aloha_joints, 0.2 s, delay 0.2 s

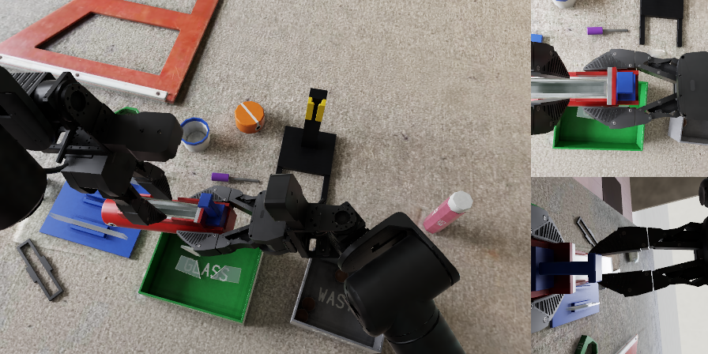R joints -18 -21 39 -119 -17 42 51, 327 163 137, -8 93 -35, 99 5 -9, 52. L joints -71 71 -61 -145 15 77 -79, 325 206 181, 2 -22 -98, -100 -7 -1, 25. Camera 157 -5 761, 40 10 -91, 25 -97 0
[-1.233, 1.246, -1.060, -2.534, 0.261, 1.348, -1.386, 0.23, -0.311, -0.366, 0.674, -2.081, -0.291, 0.727, 0.890, 0.48]

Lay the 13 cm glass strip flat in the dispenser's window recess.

[-1.259, 1.245, -1.104, -2.422, 0.351, 1.245, -1.379, 0.11, -0.311, -0.367, 0.673, -2.081, -0.291, 0.727, 0.890, 0.35]
